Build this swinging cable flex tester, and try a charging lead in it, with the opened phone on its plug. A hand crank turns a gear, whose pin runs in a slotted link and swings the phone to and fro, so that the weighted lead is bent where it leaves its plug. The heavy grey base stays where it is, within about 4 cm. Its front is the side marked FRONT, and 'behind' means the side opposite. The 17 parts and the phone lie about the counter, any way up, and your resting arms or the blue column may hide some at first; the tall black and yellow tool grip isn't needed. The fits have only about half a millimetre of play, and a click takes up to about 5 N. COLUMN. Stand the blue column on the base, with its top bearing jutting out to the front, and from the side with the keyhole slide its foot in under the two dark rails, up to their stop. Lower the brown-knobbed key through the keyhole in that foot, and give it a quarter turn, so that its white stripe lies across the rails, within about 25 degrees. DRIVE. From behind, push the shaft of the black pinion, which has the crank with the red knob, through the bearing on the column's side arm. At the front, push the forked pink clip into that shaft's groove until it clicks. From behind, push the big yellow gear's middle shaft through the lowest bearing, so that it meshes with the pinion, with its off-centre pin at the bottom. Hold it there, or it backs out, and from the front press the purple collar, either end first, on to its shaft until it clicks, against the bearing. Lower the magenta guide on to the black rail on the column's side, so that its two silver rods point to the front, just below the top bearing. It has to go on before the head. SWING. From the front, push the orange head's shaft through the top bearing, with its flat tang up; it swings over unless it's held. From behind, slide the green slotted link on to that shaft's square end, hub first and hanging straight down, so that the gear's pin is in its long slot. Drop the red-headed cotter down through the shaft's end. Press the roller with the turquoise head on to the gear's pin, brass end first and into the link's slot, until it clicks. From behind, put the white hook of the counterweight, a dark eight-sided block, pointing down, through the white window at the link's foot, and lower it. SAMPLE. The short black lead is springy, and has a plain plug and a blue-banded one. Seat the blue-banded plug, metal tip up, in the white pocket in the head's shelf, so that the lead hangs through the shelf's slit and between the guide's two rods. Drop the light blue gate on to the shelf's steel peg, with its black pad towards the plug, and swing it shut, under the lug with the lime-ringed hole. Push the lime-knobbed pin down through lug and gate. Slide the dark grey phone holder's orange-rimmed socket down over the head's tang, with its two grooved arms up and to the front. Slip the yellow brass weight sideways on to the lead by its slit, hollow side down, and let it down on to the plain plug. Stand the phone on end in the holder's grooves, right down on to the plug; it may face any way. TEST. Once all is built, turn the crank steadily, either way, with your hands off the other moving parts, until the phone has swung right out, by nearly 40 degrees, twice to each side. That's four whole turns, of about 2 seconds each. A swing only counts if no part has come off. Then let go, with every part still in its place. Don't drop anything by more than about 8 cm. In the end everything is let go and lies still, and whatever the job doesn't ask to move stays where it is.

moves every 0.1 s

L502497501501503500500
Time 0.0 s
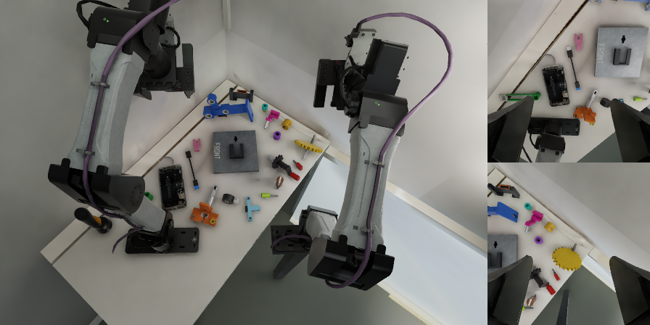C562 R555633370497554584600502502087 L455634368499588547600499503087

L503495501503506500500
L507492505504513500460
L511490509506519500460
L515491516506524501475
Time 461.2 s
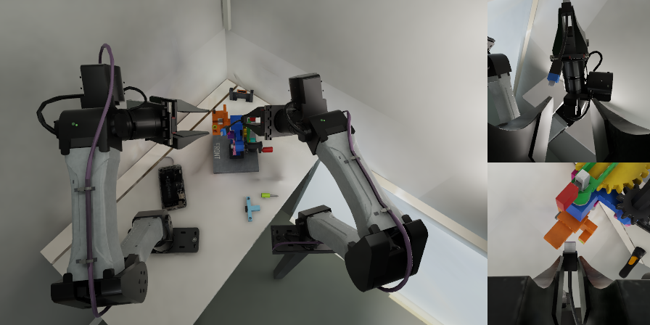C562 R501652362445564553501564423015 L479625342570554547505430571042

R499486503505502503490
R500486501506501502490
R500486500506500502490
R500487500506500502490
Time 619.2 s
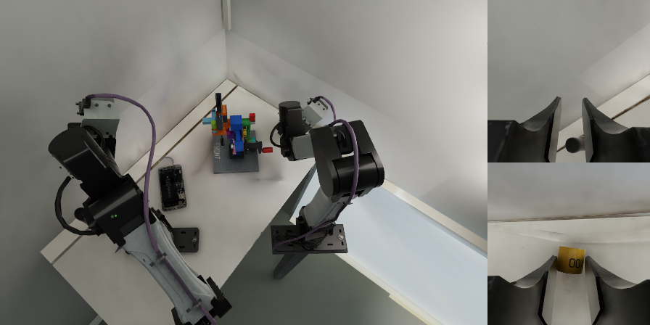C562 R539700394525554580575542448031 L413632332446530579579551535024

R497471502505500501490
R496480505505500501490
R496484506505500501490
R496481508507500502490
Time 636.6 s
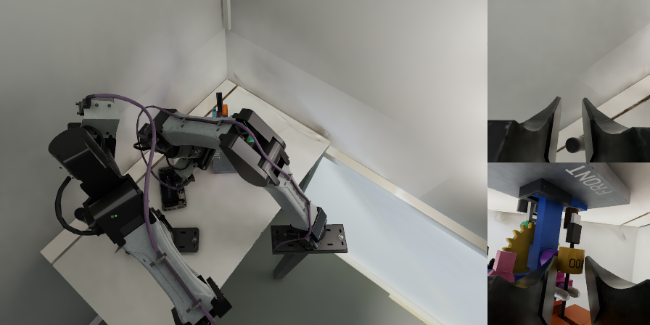C562 R482685369546577544422512562031 L413632332446530579579551535024

R500510499
R499512499
R498513499
R498513499
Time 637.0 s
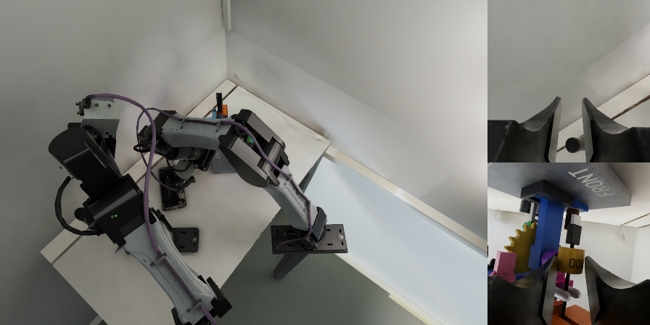C562 R482685369547576544422512561031 L413632332446530579579551535024

R498513500
R498513500
R498512500
R498512500
R498512500
R498511500
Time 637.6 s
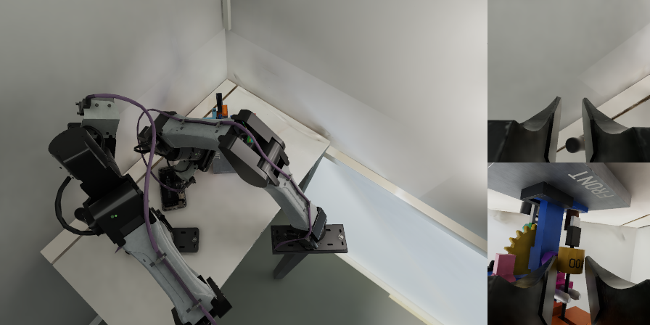C562 R482686369547576544422512561031 L413632332446530579579551535024

R498510500
R498509500
R499508500
R499505500
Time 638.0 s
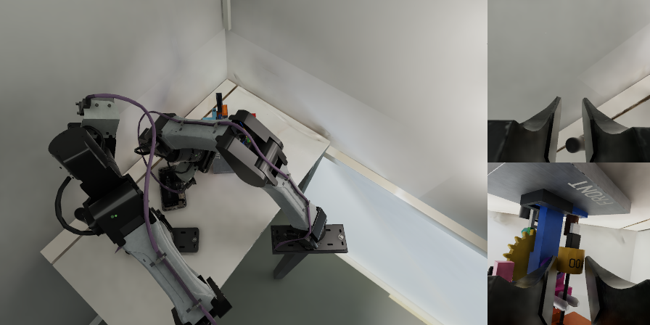C562 R482688369548576544422514561031 L413632332446530579579551535024

R498502500
R498501501
R498500501
R498500501
R498500501
R498500501
R498500501
R498500501
R498500500
R498500500
R499499500
R501499500500500500490
R501499500500500500514
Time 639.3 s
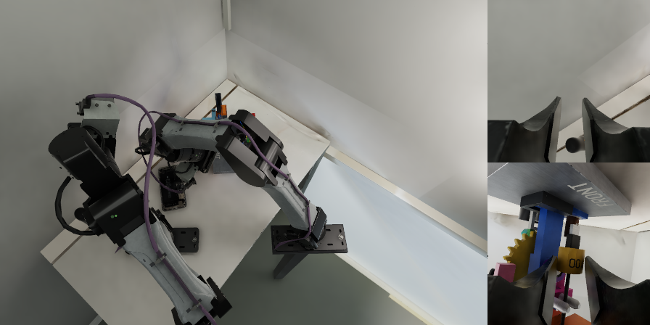C562 R482688369548576543422513562031 L413632332446530579579551535024

R501499500500500500514
R501499500500500500512
R501498500
R501498500
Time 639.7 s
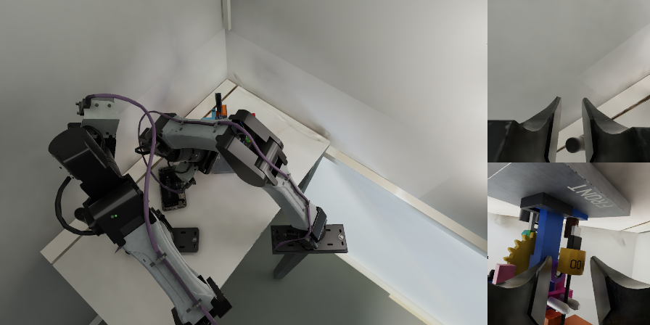C562 R482689369547577543422513562043 L413632332446530579579551535024

R501498500
R495498493
R490499487
R490499487
R490500484
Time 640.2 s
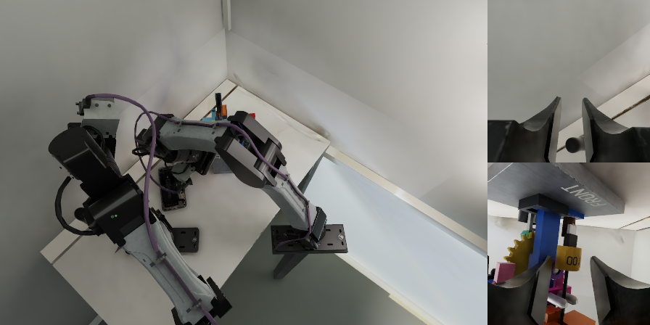C562 R480688367546577544423510563043 L413632332446530579579551535024

R492501483498499497500
R494501484498500496500
R495501485498500496500
R497501486498500496500
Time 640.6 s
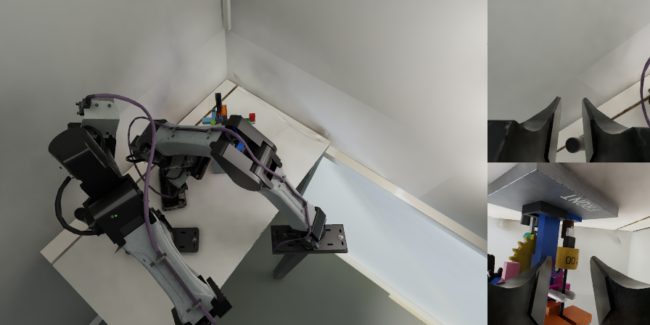C562 R477688364545577544422510562043 L413632332446530579579551535024

R498500486498500496500
R497500486498500497500
R497500487498500497500
R499500489498499496500
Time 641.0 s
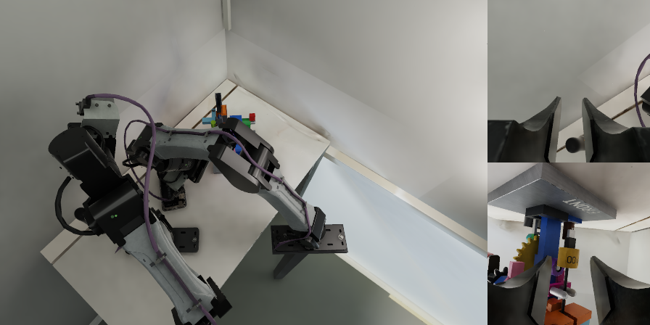C562 R475688362545578544423509563043 L413632332446530579579551535024

R501500492498499496500
R502500493498499496500
R502500494498500496500
R502500494498500496500
R502500494498499496500
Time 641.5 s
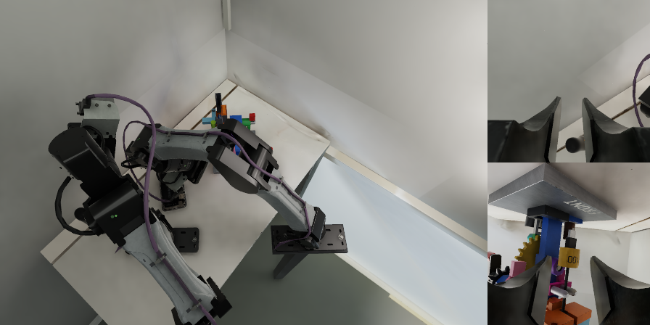C562 R475688361546577544423511563043 L413632332446530579579551535024

R502500495498499497500
R502500496
R502500498
hold
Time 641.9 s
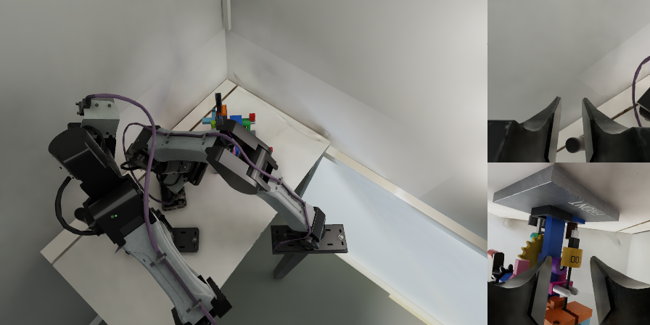C562 R475688360547577543423513562043 L413632332446530579579551535024

hold
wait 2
R499501499501502502500
R498502497501504505500
R496502495501508511500
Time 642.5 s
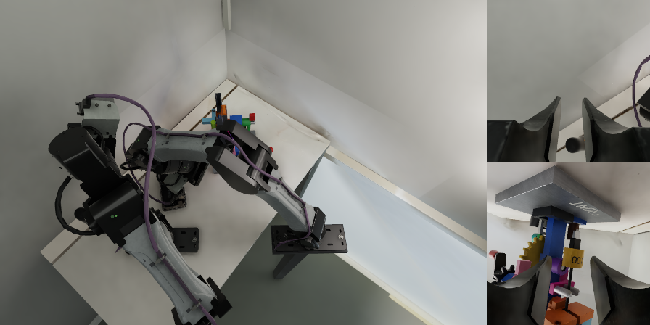C562 R476689359547577542424512564043 L413632332446530579579551535024

R494502494502512517500
R492501493503515521500
R490498493505517525500
R488494493505518526540
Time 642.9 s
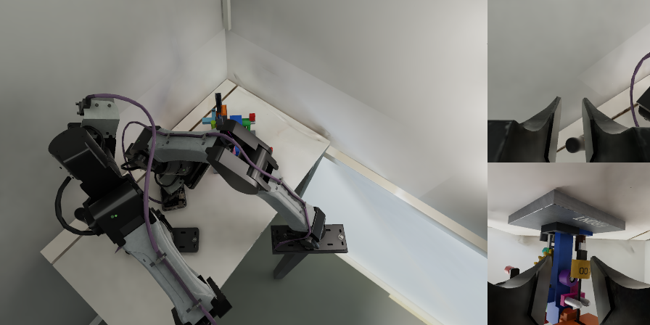C562 R475692356543583536431504573051 L413632332446530579579551535024

R487490494506520528540
R486488495506521528528
R486489495506522528505
R487489496506523527500
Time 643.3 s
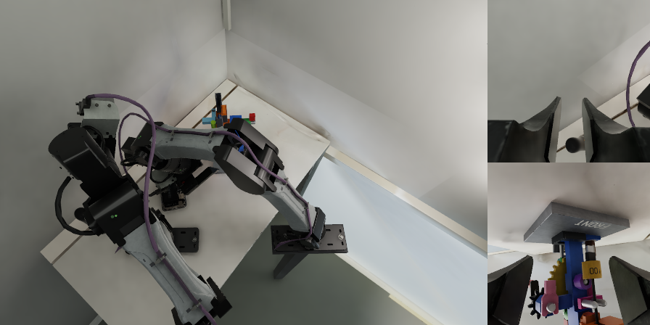C562 R472691353533589531446490584086 L413632332446530579579551535024

R487490497506523526500
R486489497506524526500
R486489498506524526500
R485488498505525526500
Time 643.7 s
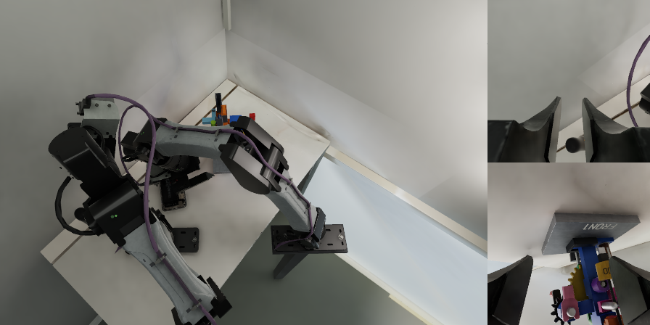C562 R471691351524593528467481592086 L413632332446530579579551535024

R485487499505526525500
R484487499505526525500
R482487500505526524500
R481487500505526524500
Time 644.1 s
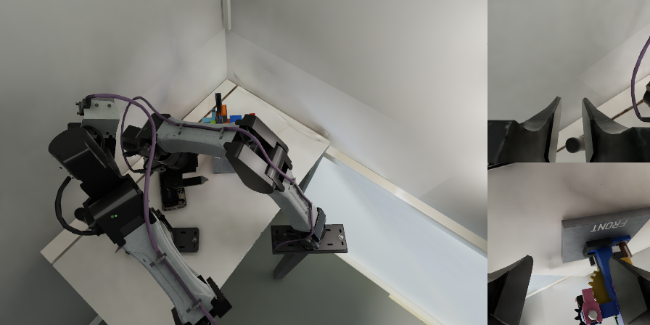C562 R469690348517595525492476597086 L413632332446530579579551535024

R481486500505527524500
R479485501505527524500
R478485501504528524500
R477485502504528524500
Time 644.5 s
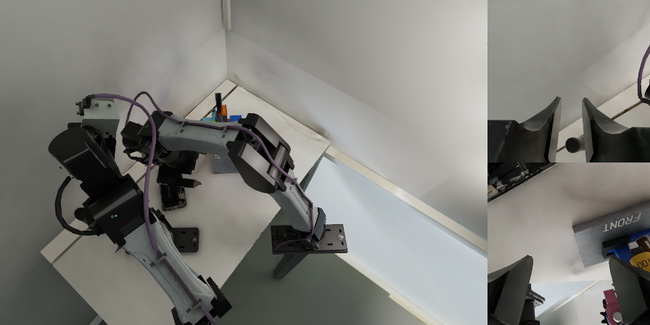C562 R467691346512597522519476595086 L413632332446530579579551535024

R476485502504528523500
R474484503504528523500
R473483503503528523500
R471484504503529522500
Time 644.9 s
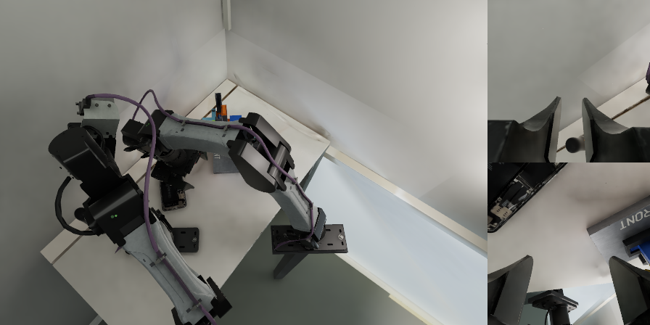C562 R465692344509598519544479587086 L413632332446530579579551535024

R470484505502529521500
R468486505502530520500
R468490504500530518500
R469496503498530515500
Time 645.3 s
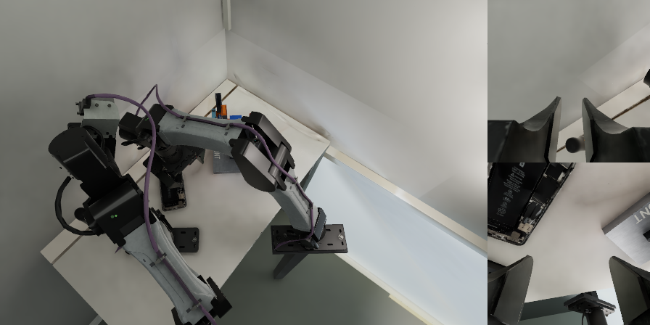C562 R459689343502598518568486572086 L413632332446530579579551535024

R470501503496529513500
R473507501494529509500
R475509500493529507500
R475509500493527506500
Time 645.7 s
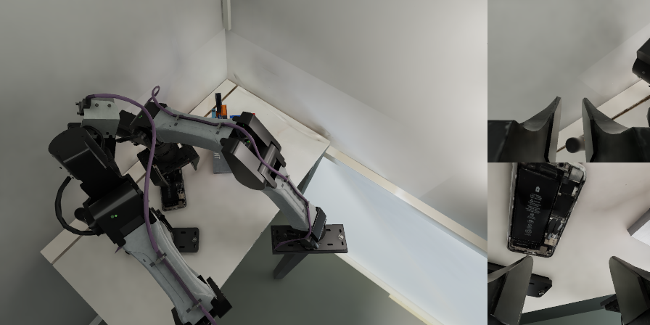C562 R452692341501599512585493553086 L413632332446530579579551535024

R477507500493525505500
R480505500494521505500
R483503501495517504500
R486502502496514504500
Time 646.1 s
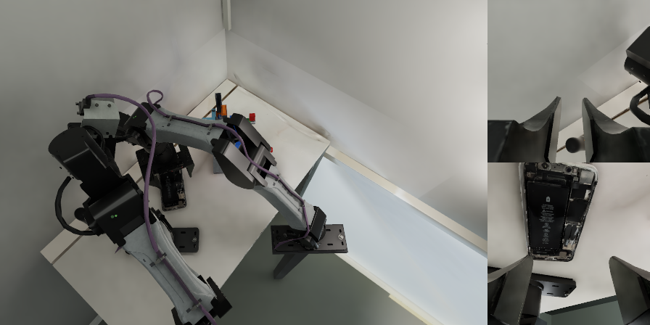C562 R448695340503600506593495537086 L413632332446530579579551535024

R486502503496513503500
R486503503496512503500
R487503504496511503500
R488504503496510503500
